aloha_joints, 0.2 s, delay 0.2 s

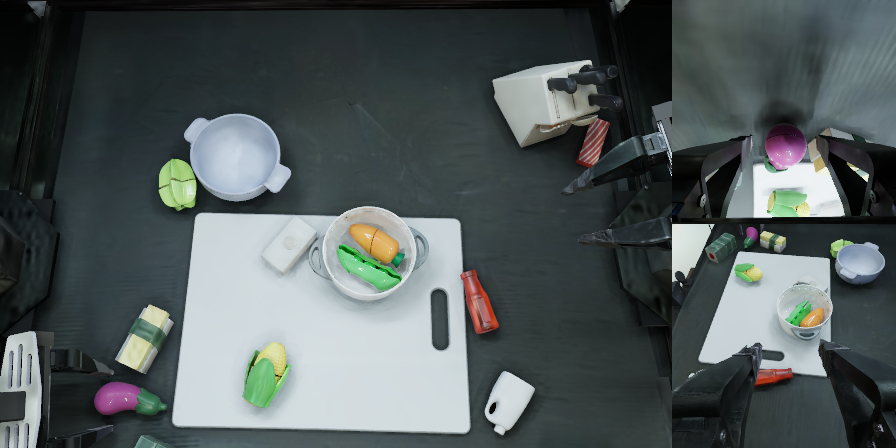R joints 1 -68 62 6 32 -6, -23 -231 237, -9 89 -45, 99 10 0, 42. L joints -67 -6 58 43 42 75, -172 278 24, 12 -46 -88, 99 9 8, 55. Camera -225 13 761, 35 -2 -94, -2 -100 1
[-1.168, -0.106, 1.009, 0.756, 0.737, 1.303, 0.90, 0.024, -1.194, 1.084, 0.111, 0.566, -0.110, 0.69]

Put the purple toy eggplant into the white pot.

[-1.158, -0.099, 1.010, 0.761, 0.733, 1.294, 0.90, 0.024, -1.194, 1.084, 0.111, 0.566, -0.109, 0.69]
